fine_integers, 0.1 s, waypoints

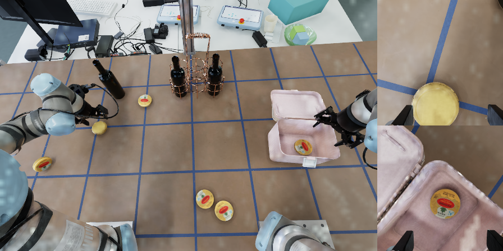R 406 -488 164, -1 0 -100, -83 -55 1, 88. L 556 454 54, 6 -1 -100, 30 -95 3, 88. Camera 183 -16 789, 41 4 -91, -2 -100 -5
40646,-48780,16443,27623,-14845,-67,8795,55623,45368,5449,30823,4818,900,8820

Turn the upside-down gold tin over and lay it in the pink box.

40592,-48825,16565,27707,-14752,-30,8772,53869,46935,5597,30900,5517,54,8820
